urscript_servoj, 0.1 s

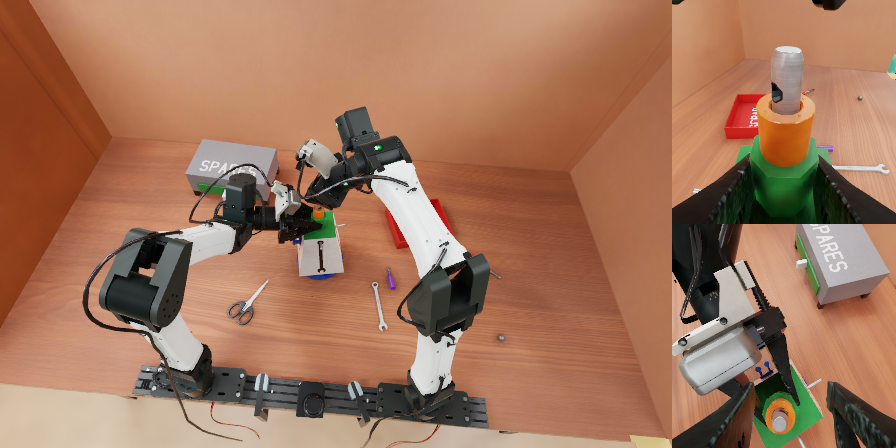R joints 28 106 112 -63 -27 -35, 366 30 294, 22 62 -75, 95 -33 0, 47. L joints -12 97 48 24 65 23, 353 23 201, 21 -96 -18, -98 -21 1, 34. Camera -132 -47 920, 55 3 -83, 9 -100 2
servoj([0.4940, 1.8574, 1.9561, -1.1010, -0.4708, -0.6188]) # right
rq_move(128) # right
servoj([-0.2130, 1.6874, 0.8359, 0.4134, 1.1329, 0.3946]) # left
rq_move(162) # left

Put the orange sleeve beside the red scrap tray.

servoj([0.4779, 1.8424, 1.8799, -1.0711, -0.5682, -0.7307]) # right
rq_move(125) # right
servoj([-0.2060, 1.6873, 0.8359, 0.4126, 1.1337, 0.3953]) # left
rq_move(195) # left
